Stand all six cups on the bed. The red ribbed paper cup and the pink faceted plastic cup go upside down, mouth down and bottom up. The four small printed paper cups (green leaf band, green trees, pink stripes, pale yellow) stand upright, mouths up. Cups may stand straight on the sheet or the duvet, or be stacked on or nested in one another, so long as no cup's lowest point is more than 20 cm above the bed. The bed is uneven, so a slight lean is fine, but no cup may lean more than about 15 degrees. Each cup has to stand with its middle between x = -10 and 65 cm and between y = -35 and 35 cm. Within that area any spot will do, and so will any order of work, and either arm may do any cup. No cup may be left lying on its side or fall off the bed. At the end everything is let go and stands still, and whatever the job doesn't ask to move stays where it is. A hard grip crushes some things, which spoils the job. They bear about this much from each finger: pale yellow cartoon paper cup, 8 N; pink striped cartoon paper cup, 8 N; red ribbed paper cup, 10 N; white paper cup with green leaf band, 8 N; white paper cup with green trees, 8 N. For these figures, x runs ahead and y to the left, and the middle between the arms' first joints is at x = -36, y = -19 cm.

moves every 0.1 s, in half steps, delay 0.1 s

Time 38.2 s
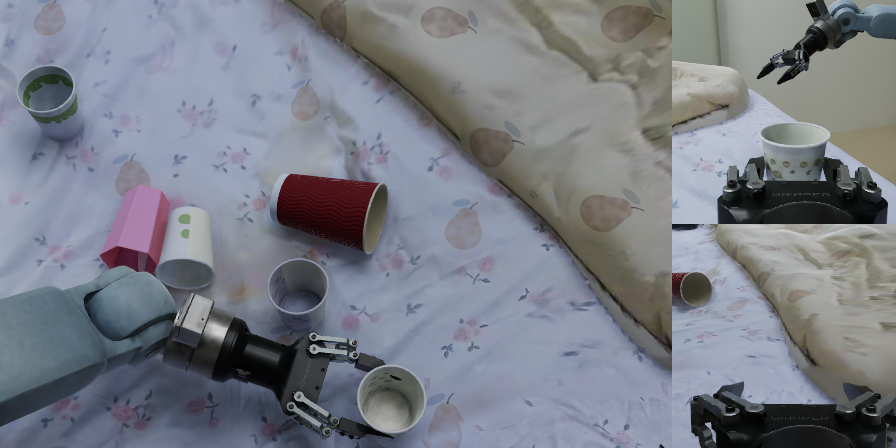C563 R592700298479556580596496527104e581665151 L518712304594517471471501404061e396642278

L498510502
hold
hold
hold
L500502502500500500523
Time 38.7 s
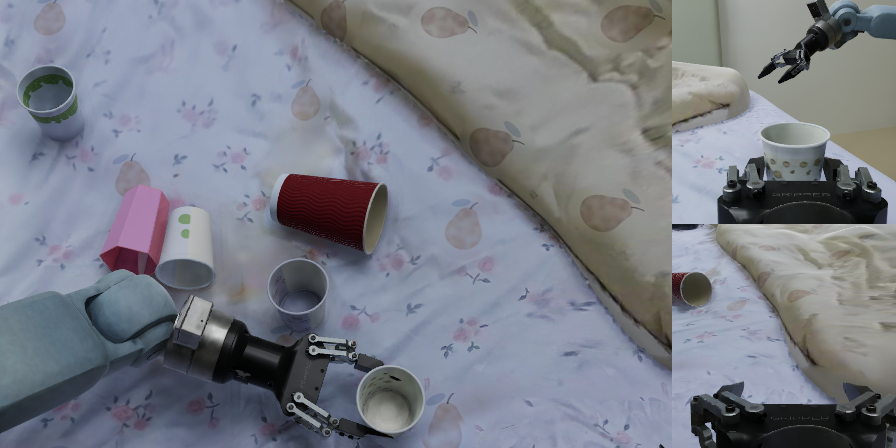C563 R592700298479556580596496527104e581665151 L518713304595516472471501404061e397644277

L500500502500500500523
L479484507500500500517
L457466512500500500505e469494468
L431446526e456484456
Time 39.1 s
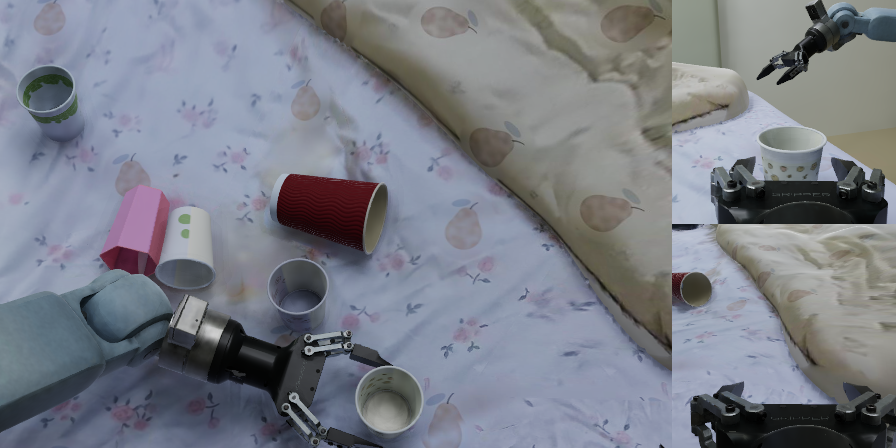C563 R592700298479556580596496527104e581665151 L515712304594516471471501404082e395643276

L421430531
L450456519
L486480512
L504494501
